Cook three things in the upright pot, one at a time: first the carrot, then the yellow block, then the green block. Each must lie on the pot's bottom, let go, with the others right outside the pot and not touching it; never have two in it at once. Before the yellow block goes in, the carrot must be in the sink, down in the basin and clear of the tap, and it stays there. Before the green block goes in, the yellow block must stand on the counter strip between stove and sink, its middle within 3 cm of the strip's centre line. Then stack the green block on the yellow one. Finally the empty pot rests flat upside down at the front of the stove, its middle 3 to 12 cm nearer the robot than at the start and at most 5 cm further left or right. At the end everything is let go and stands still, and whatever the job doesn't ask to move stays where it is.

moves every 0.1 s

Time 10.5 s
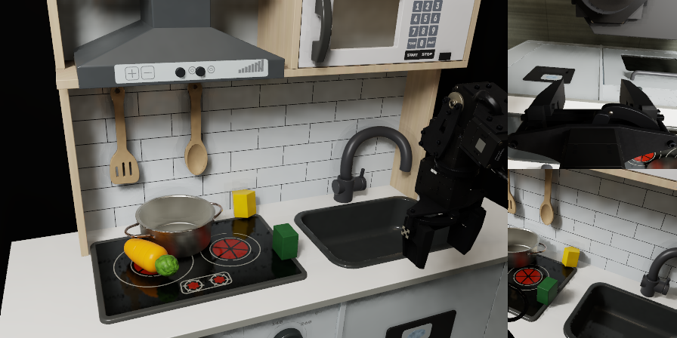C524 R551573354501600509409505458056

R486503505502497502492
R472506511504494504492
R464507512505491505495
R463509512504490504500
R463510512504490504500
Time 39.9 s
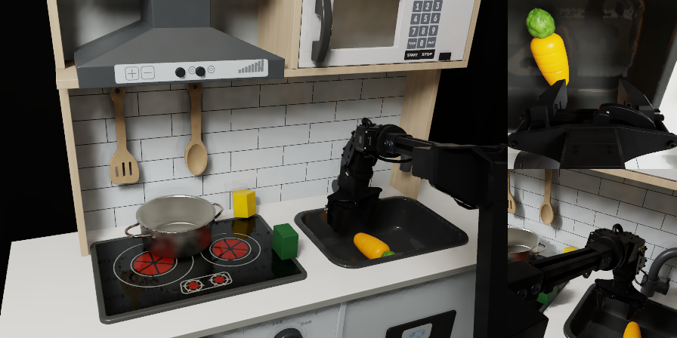C524 R542603421495599516407501464052

R461487503503503500500
R461488503503503500500
R461489502502503500500
R461488503502503500500
R461492503502504499500
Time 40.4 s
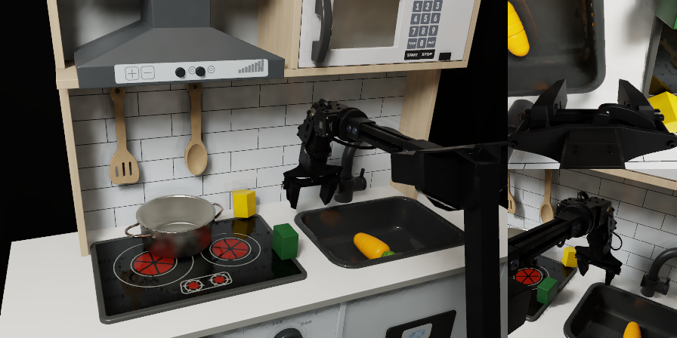C524 R524594424495597525404502473052

R461494502502503499500
R462493502502503499500
R466494502501503499500
R471496501500502499500
R477499501500502499500
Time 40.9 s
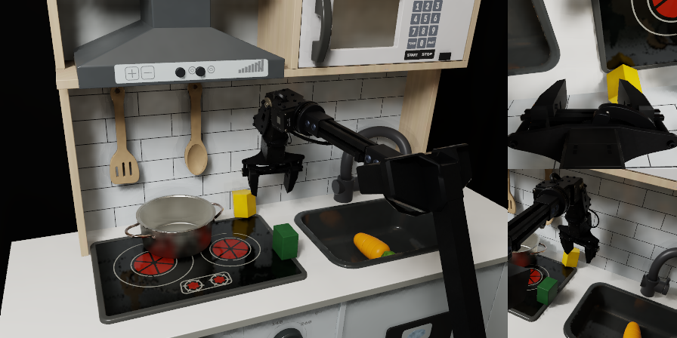C524 R509590426497596529402503480052

R483500500
R486500499500501500500
R488499500
R490499500
R490500499500501499500
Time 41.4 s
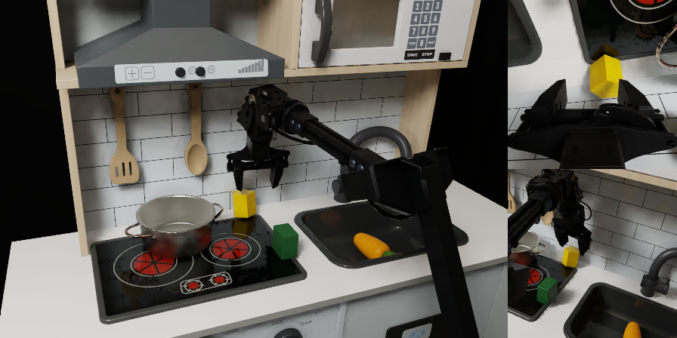C524 R504589426497595530402503482052

R491500499
R490500499
R491501499499501499500
R494501499
R497502499
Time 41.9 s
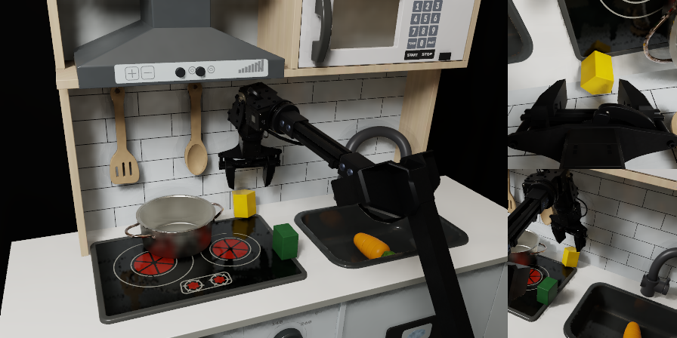C524 R501588427498595531401503484052

R498502498
R498501498
R499501498
R499501498
R498501499
hold
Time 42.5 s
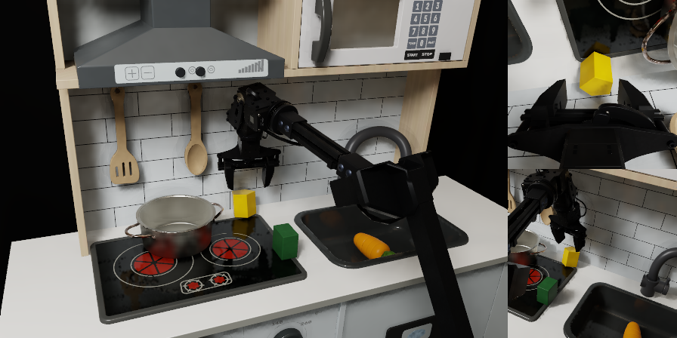C524 R501588426498595530401504484052

hold
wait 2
R501509503
R502518505
R501520505
R502515504
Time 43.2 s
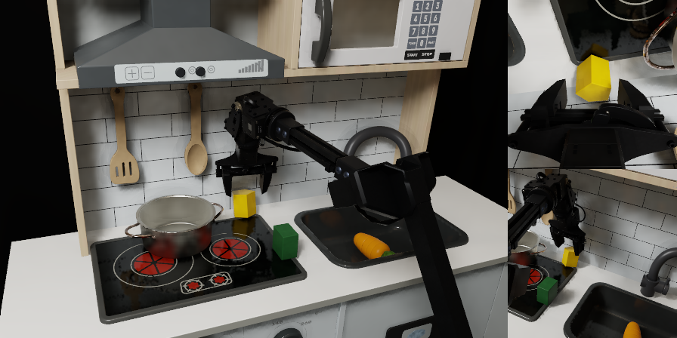C524 R500592427498595530402504483052

R501512504
R501511504501501500500
R501512503
R501511503
R501510503
